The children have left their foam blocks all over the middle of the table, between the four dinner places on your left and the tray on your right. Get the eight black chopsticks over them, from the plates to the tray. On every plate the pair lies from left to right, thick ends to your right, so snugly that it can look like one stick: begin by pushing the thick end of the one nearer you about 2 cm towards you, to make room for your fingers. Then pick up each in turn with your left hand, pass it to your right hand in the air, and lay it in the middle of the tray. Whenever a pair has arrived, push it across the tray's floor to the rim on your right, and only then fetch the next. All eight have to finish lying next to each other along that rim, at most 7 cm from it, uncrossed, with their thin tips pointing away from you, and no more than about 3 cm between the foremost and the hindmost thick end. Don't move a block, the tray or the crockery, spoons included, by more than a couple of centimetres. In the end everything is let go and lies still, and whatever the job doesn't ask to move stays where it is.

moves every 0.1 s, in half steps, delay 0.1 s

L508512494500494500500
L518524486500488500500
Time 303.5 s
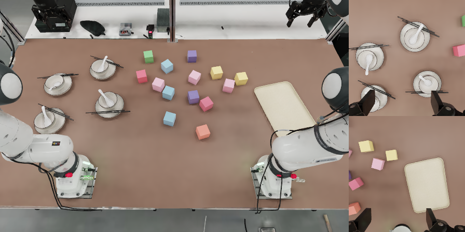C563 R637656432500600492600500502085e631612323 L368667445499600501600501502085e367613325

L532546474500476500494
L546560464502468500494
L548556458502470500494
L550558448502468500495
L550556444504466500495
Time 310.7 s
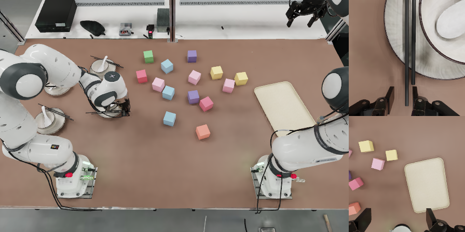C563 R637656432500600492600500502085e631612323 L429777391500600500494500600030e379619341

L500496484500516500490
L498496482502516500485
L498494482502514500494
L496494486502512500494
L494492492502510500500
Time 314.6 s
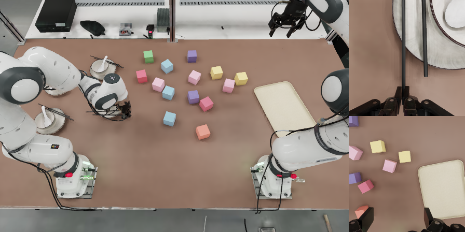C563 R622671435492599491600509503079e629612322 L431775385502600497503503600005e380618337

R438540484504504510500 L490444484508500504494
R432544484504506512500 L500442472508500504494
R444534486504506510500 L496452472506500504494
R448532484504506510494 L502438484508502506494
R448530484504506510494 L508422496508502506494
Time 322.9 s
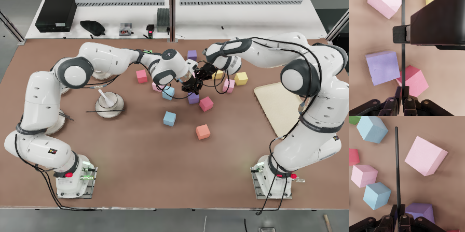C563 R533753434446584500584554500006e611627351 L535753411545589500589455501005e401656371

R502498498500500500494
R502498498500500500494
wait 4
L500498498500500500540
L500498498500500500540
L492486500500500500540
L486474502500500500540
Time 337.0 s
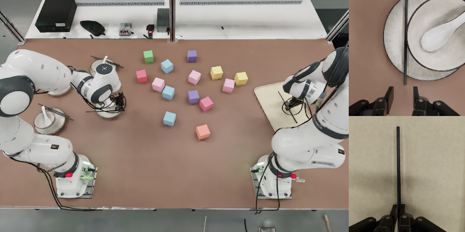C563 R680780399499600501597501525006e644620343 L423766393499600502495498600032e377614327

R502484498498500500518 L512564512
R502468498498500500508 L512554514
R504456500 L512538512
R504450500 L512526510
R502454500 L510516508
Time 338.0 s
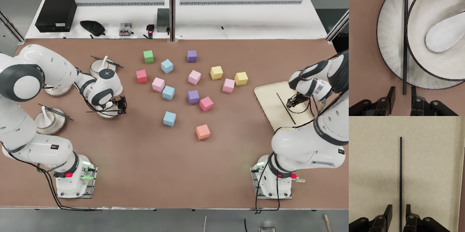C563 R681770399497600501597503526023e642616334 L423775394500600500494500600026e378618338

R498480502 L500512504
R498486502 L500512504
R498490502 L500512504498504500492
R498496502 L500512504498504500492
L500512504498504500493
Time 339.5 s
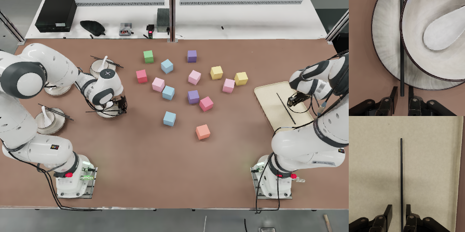C563 R680767399498600500597502525023e641615331 L424777395501600499496501600018e378619341

L498496498
L496496498
L496496498
L496496498
L496496498
L496496498
L496496498
L496496498
L498496498
L498496498
L498496498
L498498496
L498498496
L498500496
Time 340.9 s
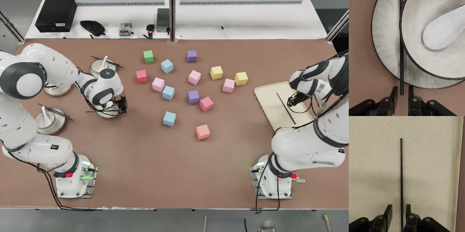C563 R680767399498600500597502525023e641615331 L424777395501600500496500600018e378619341

hold
hold
hold
hold
R486490504500500500505 L500500500500498500482
R470480508500500502505 L500500500500498500482
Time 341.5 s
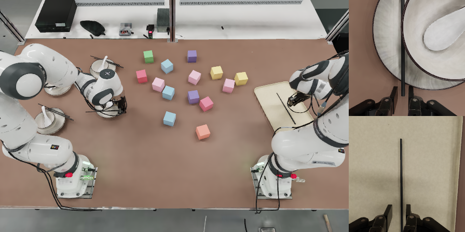C563 R681767399499600500597501525023e641615331 L423777394500600500496500600017e378619340

R446464514500500502513 L500498500500498500483
R424450518500500504508 L500498500500500500494
R428454516500502504508 L500498500500500500494
R422450514500502506508 L502488494500500500494
R418452510498502506507 L502476486
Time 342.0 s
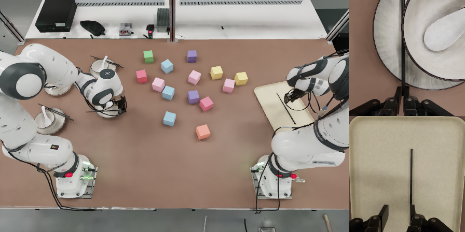C563 R673762402498600500597502526036e638613327 L423777394500600500495500600006e378619340

R430462506498502506507 L502476486
R422464508498502506504 L502468480
R414466512498504508500 L500462478
R424474508498504506500 L498468480
R414478514498506510500 L504468474
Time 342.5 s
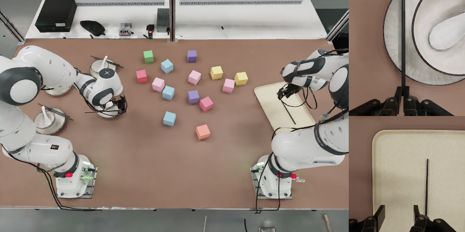C563 R662755405496600499597505526047e635612321 L424772392500600500493500600006e378617334

R406480518498506512500 L510470466
R418484516498506512500 L512478470
R412486520498508512500 L524460476
R408488520498508514500 L534440484
R414490518498508514500 L536438490
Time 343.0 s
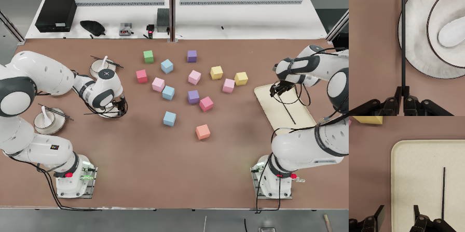C563 R649753408492600498597508524047e633611320 L426767387500600500493500600006e378614325

R414490518498508514500 L550430502502512500494
R416492518498508514500 L562428510504516500494
R412492520496508514500 L574428516504520498494
R430494516496508512500 L562448514502516496494
R424496518496508512500 L570470516502524496494
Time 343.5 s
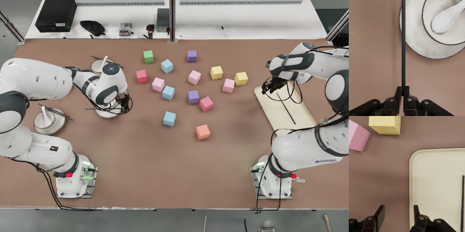C563 R637751411487599498597513522047e631611320 L434755387498600503498497600006e378612315

R414498522496508514500 L580488520504534496494
R418500520496508514500 L576498522504534496494
R408502524496508514500 L590506528506540496494
R402504526494508516500 L602514534506546496494
R412506524494508514500 L596520532504540494494
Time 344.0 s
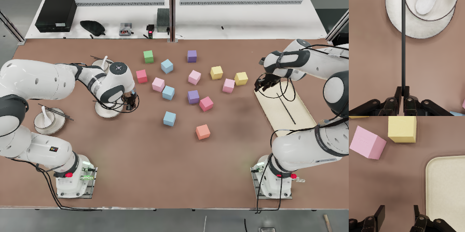C563 R625749414482598498596518519047e630612320 L444750388499600509514491599006e379612315

R408508528494508514500 L606522534502542492494
R404510530494508516500 L612524536502546492494
R414512526494508514500 L600522534502540492494
R408512528494508514500 L608522534502542490494
R404510530494508516500 L612522536504546490494
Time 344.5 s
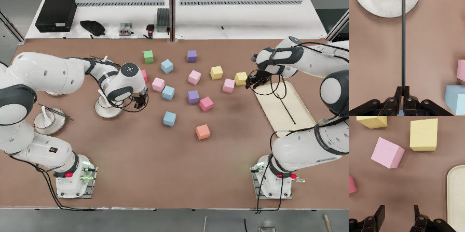C563 R612747417476597498596524517047e628612323 L459750392502599514536486592006e382614323

R412510526494508514500 L600520534504540490494
R408510528494508514500 L606520534504542490494
R402510528492508516500 L610522536504546490494
R412510526494508514500 L598522534502540490494
R406510528494508514500 L604522538502542488494
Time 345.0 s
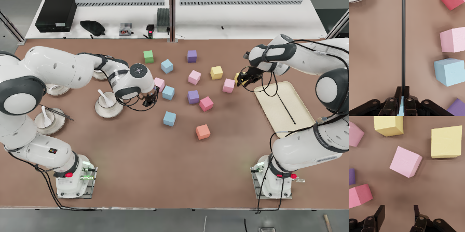C563 R599746421471596498595529514047e626613326 L473749395509598518556480580006e385617332

R400510530494508516500 L608524540504544488494
R410510526494508514500 L598524540504540488494
R406510528494508514500 L602526540504542488494
R402510530494510516500 L608526540504544488494
R412510528494508514500 L598524538502540488494
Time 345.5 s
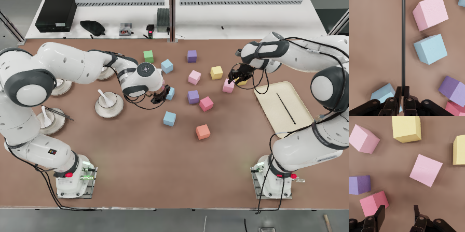C563 R586745424465594498593535512047e624614330 L488749398517597519572474565006e389622340

R406512530494508514500 L604524540502542488494
R402512530494510516500 L610524542502544486494
R410512528496510514500 L600524540502538486494
R406512530496508514500 L606524538502540484494
R400512532496510514500 L612524538502544484494
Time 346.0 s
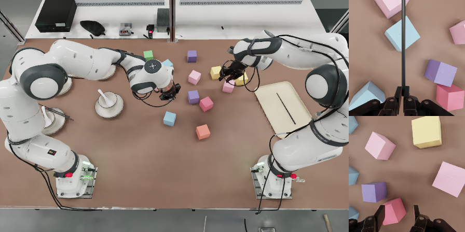C563 R572744428459591497591541509047e622616334 L502750401525595517583470546006e393628349

R410512530496510514500 L600522536500538484494
R406514532496510514500 L606522540500540484494
R402514534496510516500 L610522542500542482494
R412514530498510514500 L598522542500538484494
R404514532498510514500 L600522544498538484494
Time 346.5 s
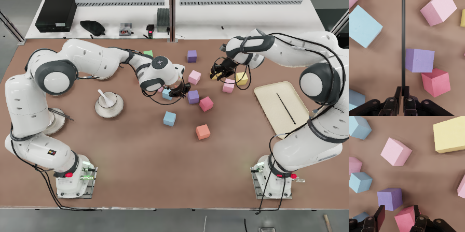C563 R559743431454589498588546506047e619618339 L517750404535593512590464524006e397636357

R398512534496510514500 L598524546498538484494
R410512530496510514500 L582520544496532486494
R412522528496510512500 L572520544496526486494
R420530526496508512500 L558520542496520488494
R428534522496508510500 L546518538496516488494
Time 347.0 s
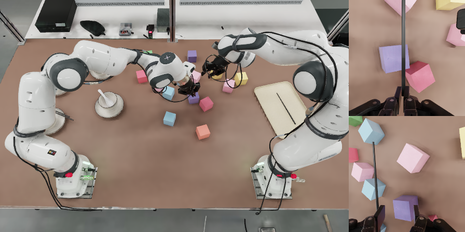C563 R546742435449586499586551504047e616621343 L530751406541591505591459505006e401646365

R436540518496508508500 L532516534496512490494
R446542514498508508500 L522516532496508492494
R452542512498508506500 L514516530496504494494
R460536510498506506500 L510514528496502494494
R462534508498506506500 L508514528496502494494
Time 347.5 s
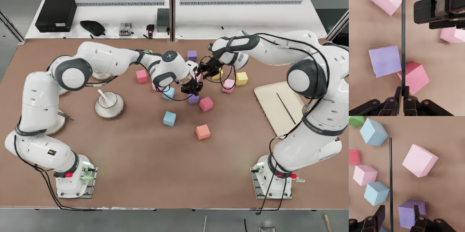C563 R540746436448585499585552503047e614624348 L534751407543590503590457501006e402651367

R464530508498506506500 L508514526496502494494
R464532508498506506500 L506518522496502496494
R464534508498504506500 L504520514496502496494
R466532508498504506500 L504520506
R470528508498504506500 L504514498
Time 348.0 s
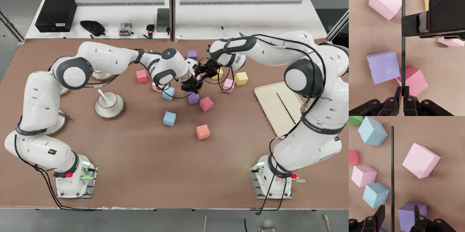C563 R538749437448585499585552503047e613625350 L535752411545589501589455501006e402653370

R472524508498504506500 L504504494
R474520508498504506500 L502496494
R474518506498504506500 L500492496
R476516506498504506500 L498492500
R480516506 L494496502
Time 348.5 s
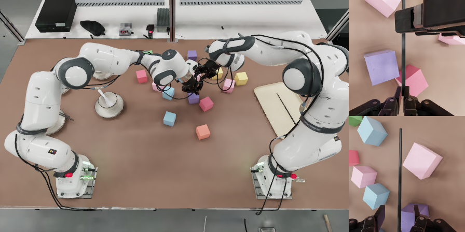C563 R536750437447585499585553501047e612626351 L536753411546589499589454500006e402656371

R486514504 L494496502
R492508504 L494496502
L494496502
R502496500 L494498502
R502494498 L494500500
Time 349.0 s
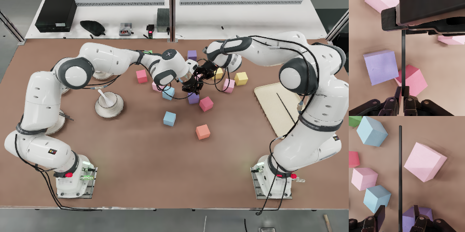C563 R534753438445584499584555500047e611628353 L536753411546589500589454500006e402656371

R504494498 L494502500
R504496496 L494504496
R504496496 L496504496
R504496496 L498502494
R504496496
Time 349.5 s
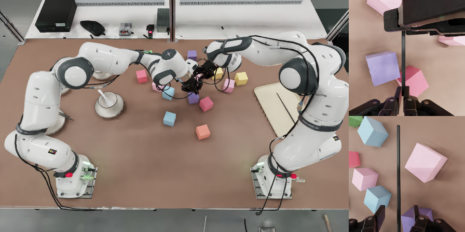C563 R533753438445584499584555501047e611628353 L535753411545589501589455500006e402655371

R504496496
R504496496
R504496496
R504496496
R504496496
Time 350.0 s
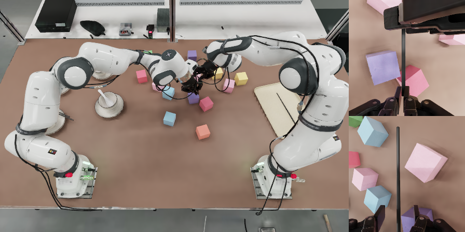C563 R533753438445584499584555501047e611628353 L535753411545589501589455500006e402654370

R504496496
R504498496
R504500494
R504502494
R504502496
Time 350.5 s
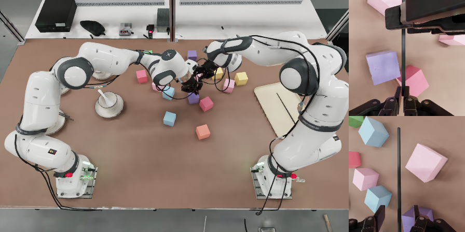C563 R534752438445584499584555501047e611628353 L535753411545589501589455500006e402654370

hold
R502500500500502500460
R500500502500502500460
R500500502500500500460
R500500502500500500468
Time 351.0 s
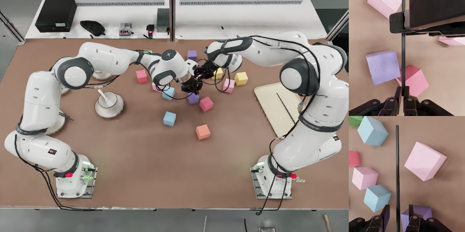C563 R534752437446584499584554501024e611628353 L535753411545589501589455500006e402654370

R500500502500500500483
R500500502500500500493
R500500502500500500494
R500500502500500500494
R500500502500500500494
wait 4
L500500500498500500540
